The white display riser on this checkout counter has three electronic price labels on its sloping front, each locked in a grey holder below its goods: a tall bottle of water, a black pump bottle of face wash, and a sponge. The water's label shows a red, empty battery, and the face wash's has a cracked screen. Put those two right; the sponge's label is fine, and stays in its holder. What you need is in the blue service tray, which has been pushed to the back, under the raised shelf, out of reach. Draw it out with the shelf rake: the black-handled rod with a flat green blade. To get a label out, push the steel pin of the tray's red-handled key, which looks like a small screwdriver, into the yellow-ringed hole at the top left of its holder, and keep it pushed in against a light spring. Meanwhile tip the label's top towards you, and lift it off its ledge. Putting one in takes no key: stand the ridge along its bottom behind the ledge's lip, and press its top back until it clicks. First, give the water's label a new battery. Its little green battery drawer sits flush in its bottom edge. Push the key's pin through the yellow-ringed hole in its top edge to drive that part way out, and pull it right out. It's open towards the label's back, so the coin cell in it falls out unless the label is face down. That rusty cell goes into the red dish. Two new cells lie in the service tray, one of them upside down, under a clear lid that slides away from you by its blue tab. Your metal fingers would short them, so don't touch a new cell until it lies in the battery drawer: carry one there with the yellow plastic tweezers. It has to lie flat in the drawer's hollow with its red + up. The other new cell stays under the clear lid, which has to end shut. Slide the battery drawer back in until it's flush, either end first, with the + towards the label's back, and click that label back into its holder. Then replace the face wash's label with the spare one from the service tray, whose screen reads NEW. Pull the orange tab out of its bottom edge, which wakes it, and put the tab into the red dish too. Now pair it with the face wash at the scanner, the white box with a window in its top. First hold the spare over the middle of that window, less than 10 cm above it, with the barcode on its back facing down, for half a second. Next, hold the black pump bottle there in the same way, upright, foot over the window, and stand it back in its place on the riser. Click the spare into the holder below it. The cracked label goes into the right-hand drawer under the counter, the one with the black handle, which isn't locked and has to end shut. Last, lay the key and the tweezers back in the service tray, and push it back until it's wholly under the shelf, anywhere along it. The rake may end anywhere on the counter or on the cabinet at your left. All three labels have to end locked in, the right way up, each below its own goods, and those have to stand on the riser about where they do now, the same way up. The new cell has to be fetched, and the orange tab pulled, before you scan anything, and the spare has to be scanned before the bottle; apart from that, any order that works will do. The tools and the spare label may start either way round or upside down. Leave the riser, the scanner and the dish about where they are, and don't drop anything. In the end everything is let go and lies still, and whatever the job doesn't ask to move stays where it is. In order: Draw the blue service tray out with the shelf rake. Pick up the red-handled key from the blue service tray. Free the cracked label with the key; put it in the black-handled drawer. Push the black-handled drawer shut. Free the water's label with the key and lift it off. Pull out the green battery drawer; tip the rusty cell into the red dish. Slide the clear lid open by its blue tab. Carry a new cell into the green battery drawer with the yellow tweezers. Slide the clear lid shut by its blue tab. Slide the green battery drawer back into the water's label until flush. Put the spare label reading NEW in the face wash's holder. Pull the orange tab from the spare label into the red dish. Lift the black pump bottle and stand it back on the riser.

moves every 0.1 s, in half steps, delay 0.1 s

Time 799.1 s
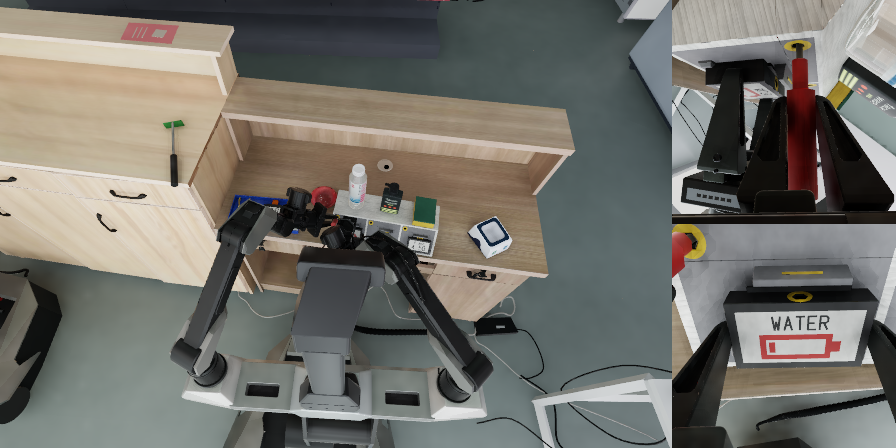C559 R509767401518554582598499479075 L497754407577556532531424558016

R497502490524500494490
R499500490526500494490
R497498490526500496490
R497496490524502496490
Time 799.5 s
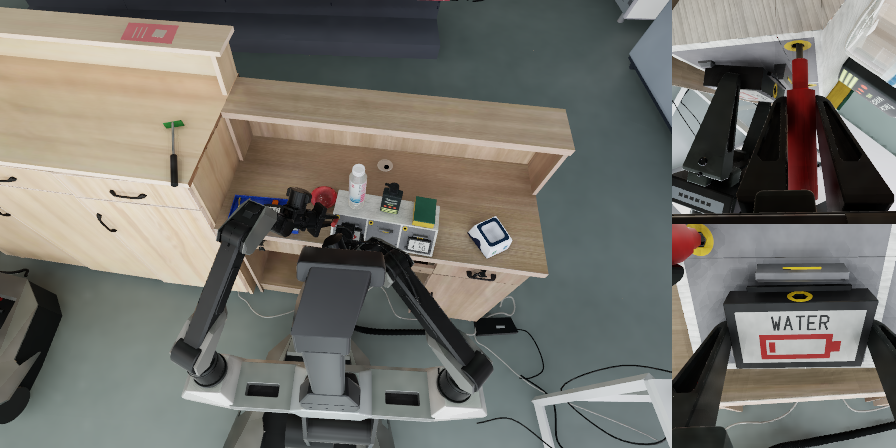C559 R509767400520539590598499479075 L497754407577556532531424558016

R497490490514502497490 L497490488
R499486490506500498490 L496480476
R493472485498498498490 L493468462
R486460481494496500490 L492458456
